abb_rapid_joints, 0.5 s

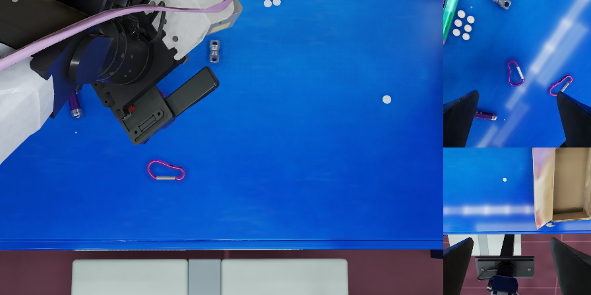R joints -12 85 109 -86 -6 -9, 276 -278 299, 47 1 -88, -3 -100 -2, 87. L joints -24 100 75 -45 19 30, 317 46 84, 15 -43 -89, -85 -52 11, 86. Camera 154 -4 706, 15 -5 -99, 0 -100 5
T_ROB_R: MoveAbsJ [-12.2,85.5,109.3,-86.4,-6.0,-9.1], vmax, fine, tool0;
T_ROB_R: g_MoveTo 87.0;
T_ROB_L: MoveAbsJ [-24.0,100.4,74.5,-44.8,19.3,29.6], vmax, fine, tool0;
T_ROB_L: g_MoveTo 86.5;

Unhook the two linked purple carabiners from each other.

T_ROB_L: MoveAbsJ [-24.1,100.6,75.5,-45.3,19.1,29.7], vmax, fine, tool0;
T_ROB_L: g_MoveTo 87.0;
